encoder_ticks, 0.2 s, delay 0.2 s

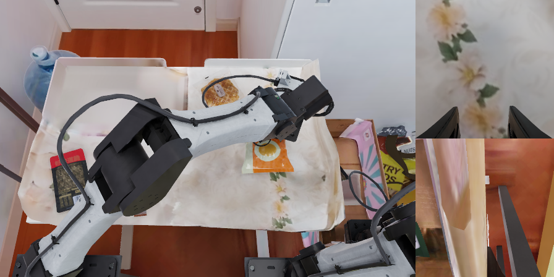R joints -67 98 20 -11 -2 23, 72 -382 -89, 4 1 -100, -100 0 -4, 4. L joints -57 137 107 -35 -20 -34, 348 -208 24, 51 -16 -85, -32 -95 -1, 40. Camera -24 -51 707, 42 1 -91, 1 -100 0
1285,3164,2276,1917,2020,2309,4,1394,3607,3271,1652,1825,1661,40

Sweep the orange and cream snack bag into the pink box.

1285,3164,2276,1917,2020,2309,0,1427,3521,3244,1593,1893,1776,54
